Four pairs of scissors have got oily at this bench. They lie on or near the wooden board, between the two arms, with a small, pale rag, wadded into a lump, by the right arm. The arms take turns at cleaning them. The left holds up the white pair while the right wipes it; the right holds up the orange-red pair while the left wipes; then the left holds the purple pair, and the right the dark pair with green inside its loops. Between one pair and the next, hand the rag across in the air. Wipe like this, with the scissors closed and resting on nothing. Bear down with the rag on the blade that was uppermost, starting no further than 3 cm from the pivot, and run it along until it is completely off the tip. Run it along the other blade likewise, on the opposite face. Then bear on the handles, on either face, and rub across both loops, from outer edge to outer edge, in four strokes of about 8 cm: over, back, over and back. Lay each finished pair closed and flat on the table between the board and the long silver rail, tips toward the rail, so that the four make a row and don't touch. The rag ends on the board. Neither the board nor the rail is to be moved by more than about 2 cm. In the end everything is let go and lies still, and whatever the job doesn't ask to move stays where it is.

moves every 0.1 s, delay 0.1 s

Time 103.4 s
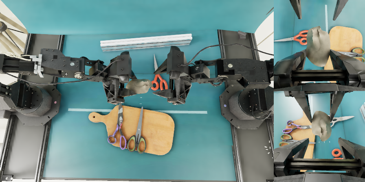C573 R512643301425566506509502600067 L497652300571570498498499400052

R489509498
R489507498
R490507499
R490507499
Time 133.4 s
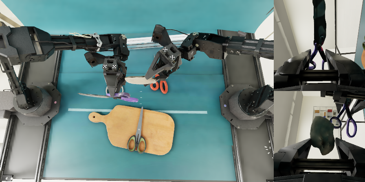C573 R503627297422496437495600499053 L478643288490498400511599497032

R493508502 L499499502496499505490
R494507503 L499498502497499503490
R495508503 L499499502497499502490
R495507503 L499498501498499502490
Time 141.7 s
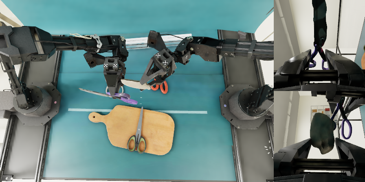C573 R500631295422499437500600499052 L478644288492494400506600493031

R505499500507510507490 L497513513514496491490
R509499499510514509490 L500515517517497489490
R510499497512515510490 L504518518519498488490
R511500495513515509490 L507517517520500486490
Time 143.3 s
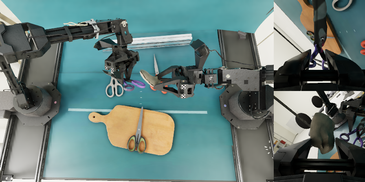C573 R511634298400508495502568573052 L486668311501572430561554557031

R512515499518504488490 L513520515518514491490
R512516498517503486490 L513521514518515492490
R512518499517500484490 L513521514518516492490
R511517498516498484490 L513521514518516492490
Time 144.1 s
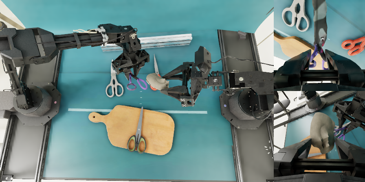C573 R519644300409540509521527594052 L492682321498593464587519545031

R507511500512492482490 L512521512516520495490
R506511500509492482490 L512522511516520496490
R506513501507491482490 L510523509514521498490
R506514503506490482490 L508524507513521499490
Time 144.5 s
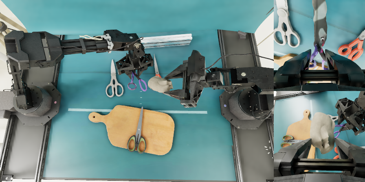C573 R522648300419558508514506599052 L495689325497598481596508527031

R504511502503492487490 L506523504510515499490
R502507501501494492490 L505520502506509499490
R500505500500496495490 L502520500504506501490
R500505500500497496490 L500517500502505501490
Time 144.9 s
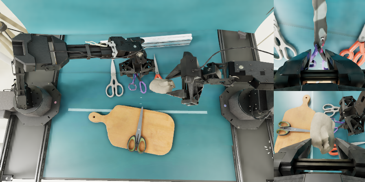C573 R524651301427569503505500600052 L497696326496600491599505515031

R499503500500499497490 L500512499502504501490
R498502501 L500510498501503500490
R498502501 L501510498501503500490
R498501500 L501511499501503500490
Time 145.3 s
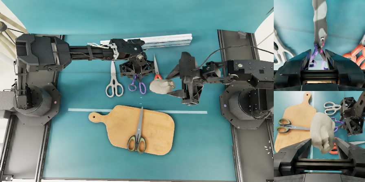C573 R524651301429570502503500600052 L497700326496600492599505513031

R498502500 L500512498501503501490
L500512498501503501490
L500509498501503501490
L501506498501503500490
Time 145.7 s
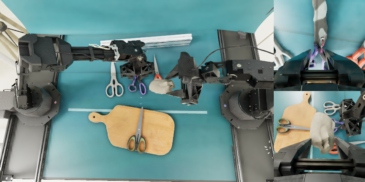C573 R524652301429571502503500600052 L497702327496600492599505513031

L500505498501503500490
L500504497501503501490
L500504497501503501490
L500503498
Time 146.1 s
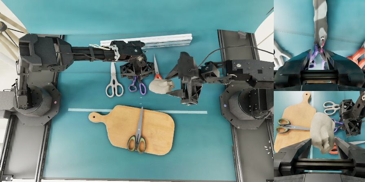C573 R524652301430571502503500600052 L497703327496600492599505513031

L500503498
L500502499
hold
hold
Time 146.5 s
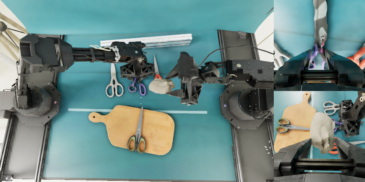C573 R524652301430571502503500600052 L497703326495600493599505511030

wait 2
L500500500500500500514
L500500500500500500514
L500500500500500500512
hold
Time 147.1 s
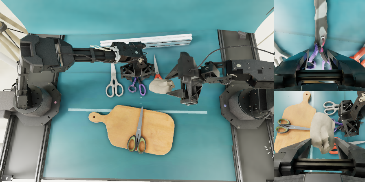C573 R524652301430571502503500600052 L497704326495600493599506510042

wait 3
L500494500
L500487500
L500476500500502498500
L502464501500505495500
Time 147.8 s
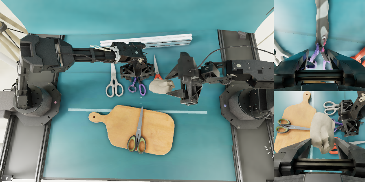C573 R524652301429571502503500600052 L496703326494600493599507510043

L504459500501510490500
L502460499501514487500
L500463497502516486505
L500465496503517486505
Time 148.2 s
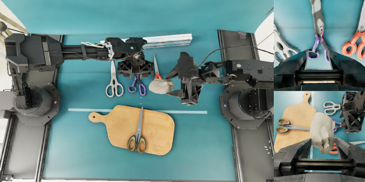C573 R524652301429571502503500600052 L496693325502600494600498495044

L499466495503517486505
L499467493503518486500
L498468492504518486500
L498468491505518486500
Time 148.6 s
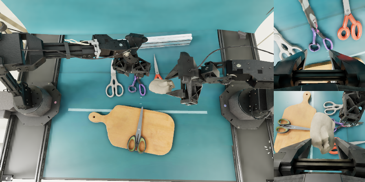C573 R524652301429571502503500600052 L495683323515599495594484471050

L498470491506517487500
L498470491506517487500
L497471490506517487506
L497471490507517486506
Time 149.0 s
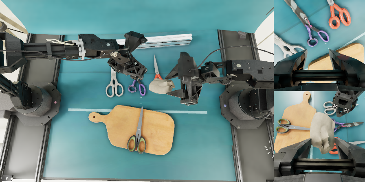C573 R523652301429571502503500600052 L494676320527596497584475451050

L496471490508517487505
L497472489508517487500
L498472489508516487500
L497474489508516487500
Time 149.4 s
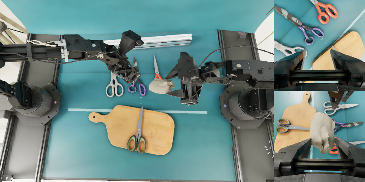C573 R523652301429571502503500600052 L492666316541591498564470429057

R496499501 L497475488509516487500
R492499501 L497474488510516486500
R482500500 L497475488510515487506
R475501500 L498475488510515487506
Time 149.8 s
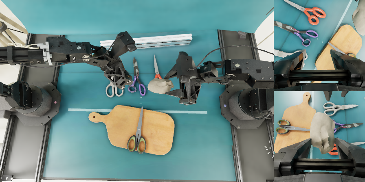C573 R522651301429571502503500600052 L490658311553585498543471414058

R471501500 L498476487510515487506
R470500500 L498476487511514487500
R480500501 L499484492507509491500
R482500500 L500486492506508492500
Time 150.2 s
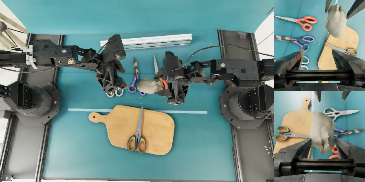C573 R512652301430571502503501600052 L488651307564577498522479405065

R482500501 L500486493506508492500
R482499500 L500485492507508492500
R489499500 L501490495504505495500
R493498500 L502491495504505495500
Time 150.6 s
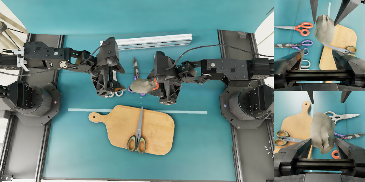C573 R507652301430571502503501600052 L488647304570572497510486402065

R494499500 L502493495505505495500
R494499500 L503492494505505494500
R495500500 L503491494505505495500
R496499500 L503493496503504496500
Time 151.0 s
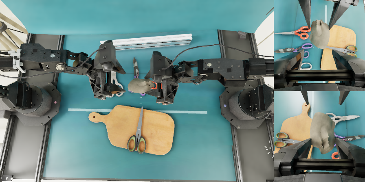C573 R505652302430571502503500600052 L488645302573568496503492400065

R497499500 L504494496504505496500
R498499500 L505495495504505496505
L505497496503503497500
L503497498
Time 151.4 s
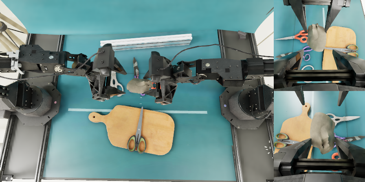C573 R504652302430571502503500600052 L488643300575566495496497400067

R500498500 L502498501
L502499502
L502499501
L502498501
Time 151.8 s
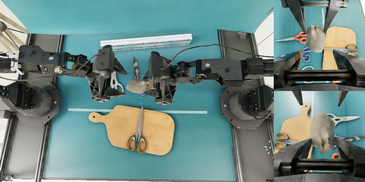C573 R504652301430571502503500600052 L489643300575566495495498400069

L502499501
hold
hold
L507506503501501500500
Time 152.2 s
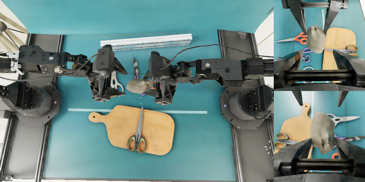C573 R504652301430571502503500600052 L489643300576565495495498400069

L513510504
L512510504
L512507505502500499500
L513505505
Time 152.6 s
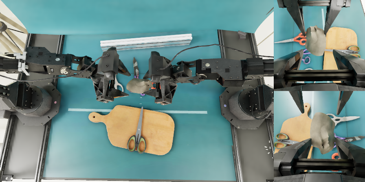C573 R504652301430571502503500600052 L492646300575565495494499400069

L513505504
L511504503
L509500503
L509500502
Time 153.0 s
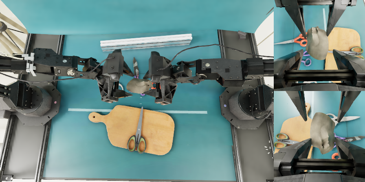C573 R504652301430571502503500600052 L495649300575566495494500400069

L510500502
L510501502
L509500501
L507498501
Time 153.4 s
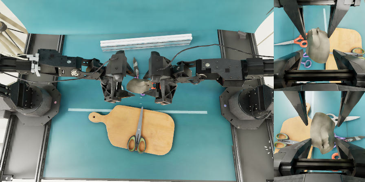C573 R504652301430571502503500600052 L497651301575566496494500400069

L505496500
L504495501
L504495501
L504495501
L504495501
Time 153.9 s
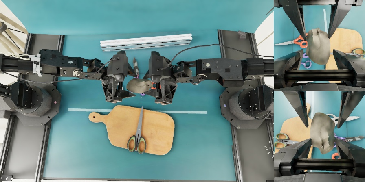C573 R504652301430571502503500600052 L497651301575565496494500400069

L503496500
hold
hold
hold
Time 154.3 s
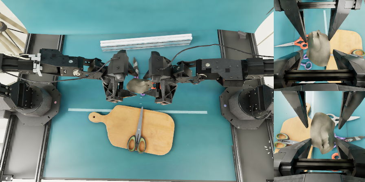C573 R504652301430571502503500600052 L498650301576565496494500400069

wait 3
L500500501501500500460
L500500500501501500460
L500500501500500500460
L500500501500500500460
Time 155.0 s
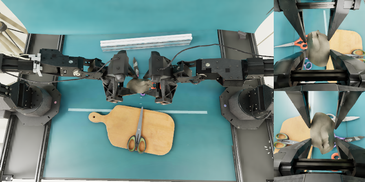C573 R504652302430571502503500600052 L498650301576565496494501400054

L500500500501500500460
L500500500500500500460
hold
hold
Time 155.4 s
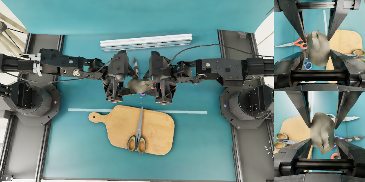C573 R504652302430571502503500600052 L498650301576565496494501400054

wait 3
R500500500500500500514
R500500500500500500512
R500499500500500500510
hold
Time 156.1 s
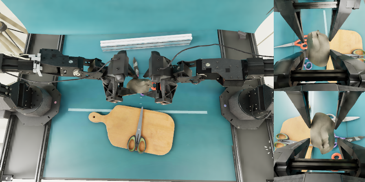C573 R504652302429571502503500600062 L498650301576565496493501400053

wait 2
R504496500 L496500501499497500490
R508492500 L493500502498494499490
R515489498498502499500 L485499502495490496490
R521488497495504498500 L476500501493487494490
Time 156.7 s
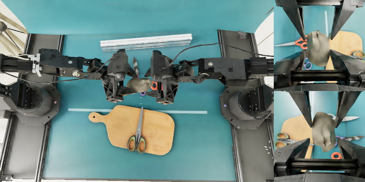C573 R505649301429571502504501600063 L497650301577564498499499400053

R520499491491507495500 L473498503491486492490
R516511486487509492500 L473498502491487490490
R509521480485511489500 L475496504489488489490
R505524478485511488500 L477494506489489489490
